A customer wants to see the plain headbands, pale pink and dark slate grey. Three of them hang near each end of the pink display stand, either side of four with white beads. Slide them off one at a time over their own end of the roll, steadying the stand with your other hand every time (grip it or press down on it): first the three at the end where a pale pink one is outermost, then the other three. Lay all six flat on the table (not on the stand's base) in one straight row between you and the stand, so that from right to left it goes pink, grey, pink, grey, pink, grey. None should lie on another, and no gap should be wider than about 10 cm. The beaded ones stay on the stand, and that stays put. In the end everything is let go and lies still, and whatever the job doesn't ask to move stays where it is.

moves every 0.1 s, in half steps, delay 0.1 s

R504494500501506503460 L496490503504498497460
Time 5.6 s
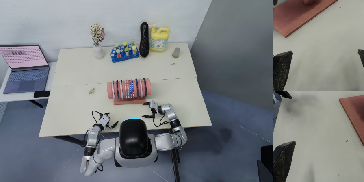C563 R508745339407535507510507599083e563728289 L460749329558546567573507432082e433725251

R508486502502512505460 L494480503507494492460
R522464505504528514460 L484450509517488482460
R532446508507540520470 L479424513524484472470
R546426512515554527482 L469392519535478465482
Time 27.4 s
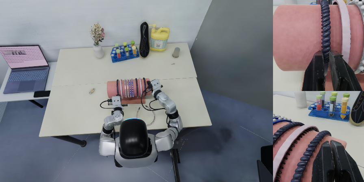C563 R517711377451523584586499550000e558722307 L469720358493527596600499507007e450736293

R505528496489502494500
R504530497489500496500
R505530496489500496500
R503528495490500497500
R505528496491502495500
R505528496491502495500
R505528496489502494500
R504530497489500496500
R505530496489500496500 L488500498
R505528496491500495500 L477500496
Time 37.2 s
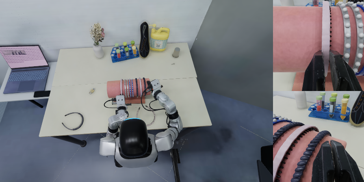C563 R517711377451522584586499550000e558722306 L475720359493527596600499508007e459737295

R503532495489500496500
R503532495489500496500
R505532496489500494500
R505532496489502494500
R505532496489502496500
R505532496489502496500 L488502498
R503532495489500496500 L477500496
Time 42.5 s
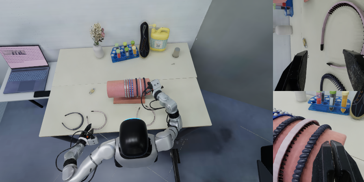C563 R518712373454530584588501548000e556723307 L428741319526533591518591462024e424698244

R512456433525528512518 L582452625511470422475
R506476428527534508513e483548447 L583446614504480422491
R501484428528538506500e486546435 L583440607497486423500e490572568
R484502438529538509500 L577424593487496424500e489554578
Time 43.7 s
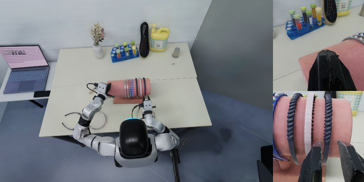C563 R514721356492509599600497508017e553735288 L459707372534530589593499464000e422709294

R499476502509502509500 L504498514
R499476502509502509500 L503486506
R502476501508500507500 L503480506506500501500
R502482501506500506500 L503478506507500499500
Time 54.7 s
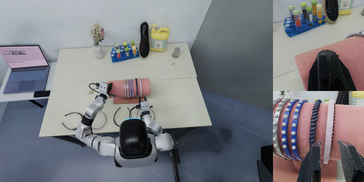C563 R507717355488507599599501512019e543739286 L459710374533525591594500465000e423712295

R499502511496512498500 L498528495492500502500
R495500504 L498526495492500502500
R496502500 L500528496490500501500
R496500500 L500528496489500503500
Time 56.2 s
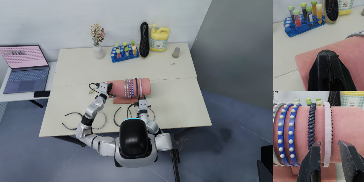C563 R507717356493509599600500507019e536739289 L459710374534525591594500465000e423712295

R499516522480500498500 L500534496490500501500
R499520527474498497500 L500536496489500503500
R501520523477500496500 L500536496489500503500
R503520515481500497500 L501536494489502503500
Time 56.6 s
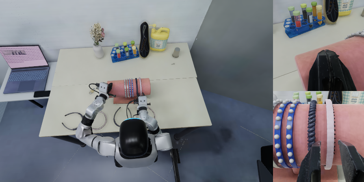C563 R506719360493519598600500507019e532738293 L459710374534524591594500466000e423713295

R502514508490500497500e502496513 L501534494489502503500
R501508503e511498509 L499534493489500503500
R497504501500498500481 L498534495489500503500
R494500499501498503481 L498534495489500503500
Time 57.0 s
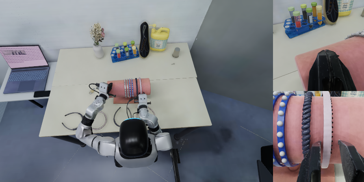C563 R507720361494523597600499506008e531737296 L459710374534524591594500465000e423713295

R496500498499498502493 L498536495487500502500
R496502498497498501493 L499534493489500503500
R498502499498498499493 L499534493489500503500
L501534494487500502500
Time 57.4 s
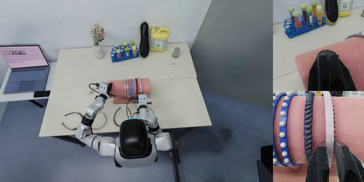C563 R507720361494524597600500507008e531737296 L459710374534524591594500465000e423713294

L498536495486500504500
L499536493486500504500
L501536494489500503500
L501534494489500503500
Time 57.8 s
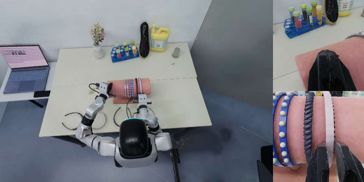C563 R507720361493524597600499507008e531737296 L459710374534524591594500465000e423713294

L498534495489500503500
L499536493487500502500
L499536493487502502500
L501536494487502502500
L498536495488500505500
R510500499 L499536493488500505500
R521500500 L499534493489500503500
R547500501 L499534493489500503500
R567500503 L498534495487500502500
R587500504 L498536495486500504500
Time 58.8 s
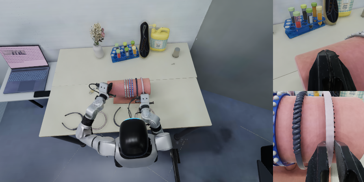C563 R514720362494524597600498507008e537737295 L459710374534524591594500465000e424713294

R593500505e584492480 L499536493486500504500
R601504503501502498493e599486465 L501536494488502505500
R602506501502502496493 L501536494489502503500
R612518491509504475493 L501534494489500503500
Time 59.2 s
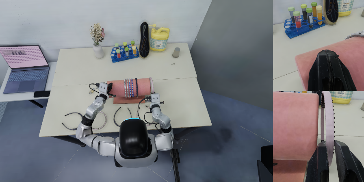C563 R529722362495525597600495507008e549735290 L459710374534524591594500465000e424713294

R624528482517504452493 L498532495489500503500
R635536471521506429493 L499534493487500502500
R627528469525500422493 L499536493487500502500
R625528459521496416493 L499534493486500504500
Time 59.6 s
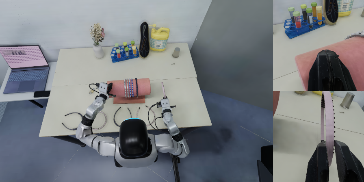C563 R553733356505521598592461504008e565726269 L459710374534524591594500465000e424713294

R623530451516492413493 L501536494486500504500
R621528439507488413493 L499536493486500504500
R618526430500484413493 L501534494489502503500
R618526419491482417493 L501534494489502503500
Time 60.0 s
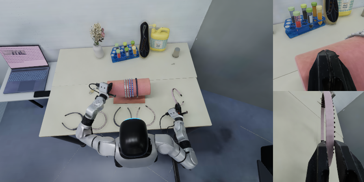C563 R574741345508516598562422508008e569716257 L459710374534524591594500465000e424713295

R618524414484482421493 L499534493489500503500
R610524412480482428493 L499534493487500502500
R601522416478482433493 L499534493487500502500
R583526427481486448493 L498536495487500502500
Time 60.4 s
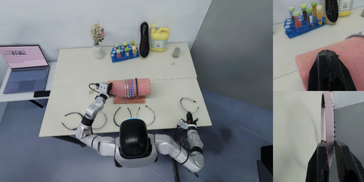C563 R590746333505522597526406520008e572709255 L459710374534524591594500465000e424713295

R569530437481490460493 L501536494487502502500
R548528458488494475493 L501536494489502503500
R530524471490498485493 L499536493489500503500
R520516481489500491540 L499534493487500502500
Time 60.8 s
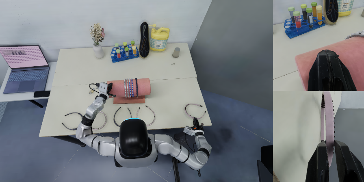C563 R598751325503528596504404528008e574707258 L459710374534523591594500465000e424713295

R516510484485502494540 L499534493486500504500
R516502484472502496540 L498536495486500504500
R514496483460504498522 L501536494486500504500
R515488490471504498508 L501536494487500502500
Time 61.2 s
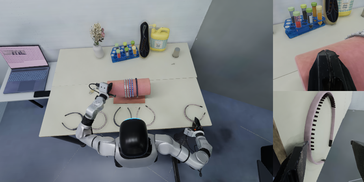C563 R599754322502544590502410544057e575705258 L459710374534524591594500465000e424713295

R513486501489504499500 L501534494489500503500
R516490500 L501534494489500503500
R517490498 L499534493489502503500
R515490497 L498534495487500502500
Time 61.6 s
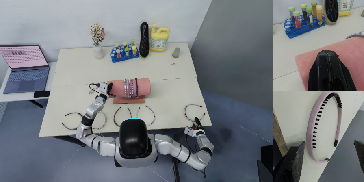C563 R598754322502548588503412548058e575701257 L459710374534524591594500465000e424713295

R515490497 L499536493487500502500
R514492496 L499536493487500502500
R509496496 L501536494489502503500
R504498497 L501536494487500502500
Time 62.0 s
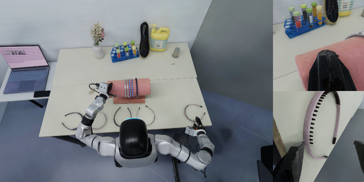C563 R600753322504548588503412548058e575701257 L459710374534524591594500465000e424713295

L499536493486500504500
L499536493487500502500
L501536494486502504500
L501534494489502503500
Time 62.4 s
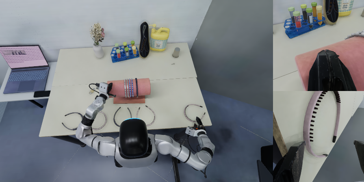C563 R601753322504548587503413548058e575700257 L459710374534524591594500465000e424713295

R501498487 L501536494487500502500
R498496474 L498534495489500503500
R483468481509508516500 L499534493487500502500
R469444494518516533500 L501534494487502502500
R431436535528524557460 L501536494487500502500
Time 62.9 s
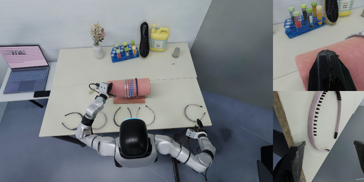C563 R599749317505547588511412547058e574698254 L459710374534524591594500465000e424713294

R400438570535526569460 L499536493489500503500
R377448587534526576474 L499534493489500503500
R370458583528524577493 L501534494489502503500
R364466578524520577500 L499536493486500504500
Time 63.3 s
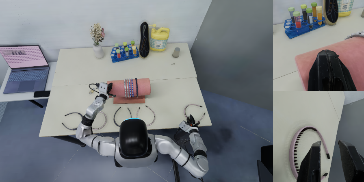C563 R581739331503530595553419524019e571700250 L459710374534523591594500465000e424713294

R362470572522516576500e490574518 L498536495486500504500
R361468562516512575500e488582530 L501536494486500504500
R355466555512506573500 L499536493486500504500
R350460541506500567500 L501534494489502503500
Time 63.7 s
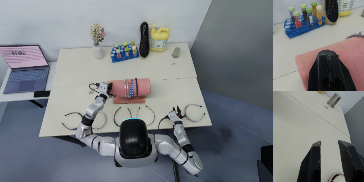C563 R558732344501517599585448508019e570713256 L459710374534524591594500465000e424713295

R347460530503498561500 L501534494489502503500
R344458522502496551500 L499536493489500503500
R341462515498494545500 L499536493487500502500
R339470510496494537500e454544666 L499536493487500502500
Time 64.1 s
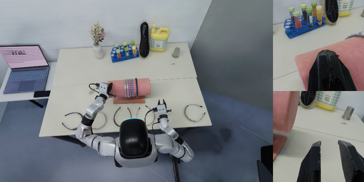C563 R533722352497510599598479505019e564726274 L459710374534524591594500465000e424713294

R341478504493494533500 L499536493486500504500
R354488504494496524500 L501536494486500504500
R373486510499496513500 L499536493486500504500
R413486514503498506500 L499536493487500502500
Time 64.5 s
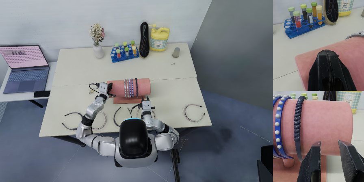C563 R507718354493513599600499507019e550733295 L459710374534524591594500465000e424713295

R444486515505500503500 L501536494487502502500
R471486507506498501500e467504507 L501536494487502502500
R481482501507498504500e478504502 L501536494489500503500
R489480499508498502500 L498534495489500503500
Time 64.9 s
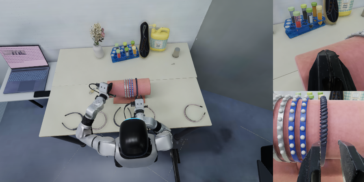C563 R502719356495514599600499506019e542735299 L459710374534524591594500465000e424713295

R489478499508498502500 L499534493489500503500
R490480497508498502500 L501536494487502502500
R490478497508496502500 L499536493487500502500
R490482497506496501500 L499536493486500504500
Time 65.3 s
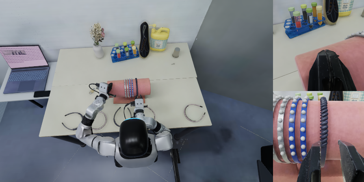C563 R502718356495512599600499506019e541735299 L459710374534524591594500465000e424713295

R494488499 L499536493486500504500
R496496498 L501536494486502504500
L501536494489502503500
L501534494489502503500
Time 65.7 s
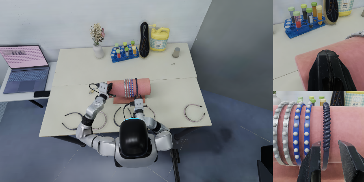C563 R501717356493511599600499507019e541735300 L459710374534524591594500465000e424713295

L498534495489500503500
L499534493487500502500
L499534493487500502500
R499506506496502500500 L499536493487500502500
R496512511491502500500 L501536494487500502500
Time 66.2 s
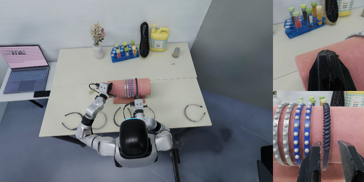C563 R501717356493511599600499507019e540735300 L459710374534524591594500465000e424713295

R495520522484500500500 L501536494487500502500
R497524530479500497500 L501536494486500504500
R499518527480500498500 L501536494486502504500
R499514518485500499500e473502503 L501536494487502502500
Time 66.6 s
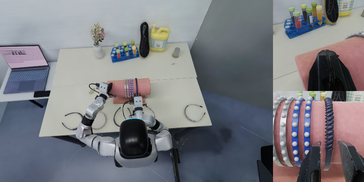C563 R500719360493520598600499507019e537734302 L459710374533524591594500465000e424713295

R500510509491500500500e479506493 L499534493489500503500
R502506505 L498532495489500503500
R504504505499502497482 L499534493489500503500
R502504501498500499482 L499536493487500502500
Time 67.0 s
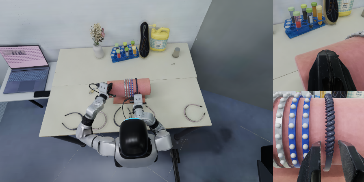C563 R500720361494523597600500506009e535734302 L459710374534524591594500465000e424713295

R500504500498500499492 L499534493487500502500
R498504499498500499493 L498536495486500504500
R498504499498500499493 L499536493486500504500
R498504499 L501536494487502502500
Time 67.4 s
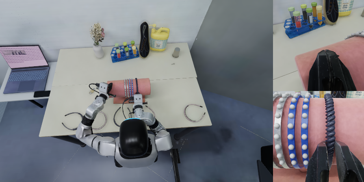C563 R500720361494523597600500506008e535734302 L459710374534524591594500465000e424713295

R498504499 L501534494489502503500
L499534493489502503500
L499534493489500503500
L499534493487500502500
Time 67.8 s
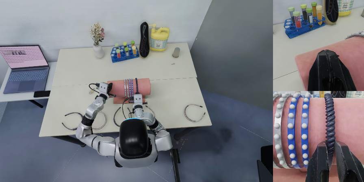C563 R500720361494523597600500506008e535734302 L459710374534524591594500465000e424713295

L499536493487500502500
L499536493486500504500
L499536493487500502500
L499536493486500504500
L499536493487500502500
R512502500 L499536493487500502500
R522500501 L499536493487500502500
R552500501 L499536493487500502500
R579500505 L499536493487500502500
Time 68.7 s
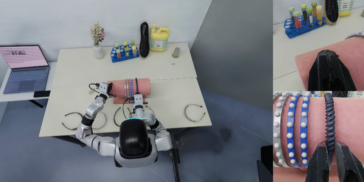C563 R502721361492524597600499508008e539734300 L459710374534524591594500465000e424713295

R599496507 L498536495486500504500
R604490507504502505493 L498536495486500504500
R602486506505500507493 L499536493486502504500
R604482507505502507493 L499534493489502503500
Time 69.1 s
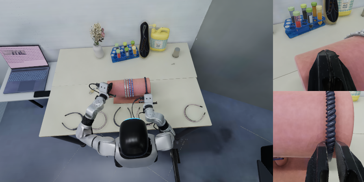C563 R520724362493527596600497508008e552733293 L459710374534524591594500465000e424713295

R604492493513494489493 L499534493489500503500
R605502480521486470493 L498534495489500503500
R598504463536476447493 L499536493487500502500
R580500455546468434493 L499536493487500502500
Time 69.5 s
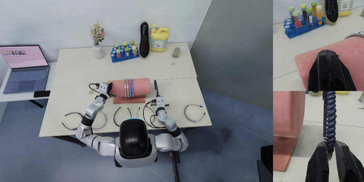C563 R539732357491528596598483514008e565726276 L459710374534524591594500465000e424713295

R567504445548464421493 L499534493489500503500
R552504442546460416493 L499536493489500503500
R543510435537458413493 L498536495486500504500
R541514426529458411493 L498536495486500504500
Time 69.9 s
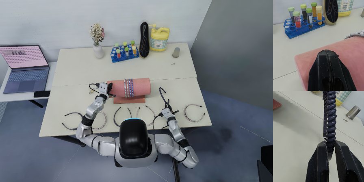C563 R553739345483516597574438524008e570715258 L459710374534524591594500465000e424713295

R539516421520456413493 L499536493486500504500
R540518419518456414493 L499534493489500503500
R537520424512458420493 L501536494489500503500
R536524426509460425493 L498536495487500502500
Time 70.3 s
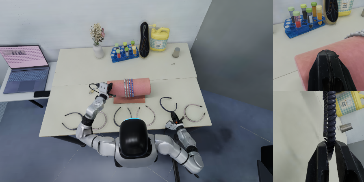C563 R560745331470522593527408530008e571708253 L459710374534524591594500465000e424713295

R529526439507464438493 L498536495487500502500
R525528450506468448493 L501536494487502502500
R516524467504478468493 L501536494489502503500
R509520480503488481493e497510501 L499536493489500503500
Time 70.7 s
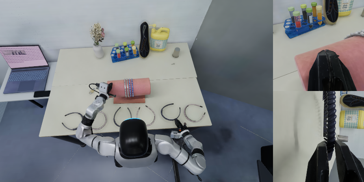C563 R565751322462531587491405529008e572705252 L459710374534524591594500465000e424713295

R504510493498494492540e496506498 L499534493487500502500
R500504496492496493540 L499534493486500504500
R503496495476496489540 L499536493486500504500
R504492493466498483522 L499536493486500504500
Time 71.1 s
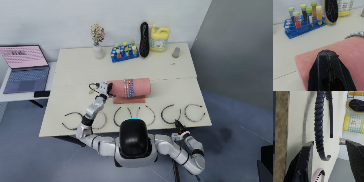C563 R565754320462538584485408535050e572704252 L459710374534524591594500465000e424713295

R504486500476500489508 L499536493487500502500
R501484507493500496500 L499536493487500502500
R501486507 L499534493489500503500
R500488504 L499536493489500503500
